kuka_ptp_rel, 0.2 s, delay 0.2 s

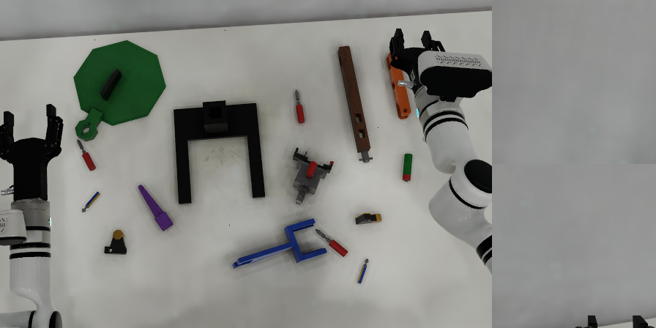R joints 19 104 -109 -65 152 -20 -103, 570 -318 145, 90 -6 -43, -12 -99 -11, 40. L joints -23 -119 158 11 -83 72 -12, 489 300 148, 100 2 -1, 2 -99 14, 62. Camera 111 -3 1038, 29 -3 -96, -9 -100 0

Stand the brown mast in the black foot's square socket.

R: PTP_REL {A1 -1.40, A2 0.46, A3 -3.06, A4 -2.35, A5 1.37, A6 -2.40, A7 -1.91}
R: GRIP(39.5)
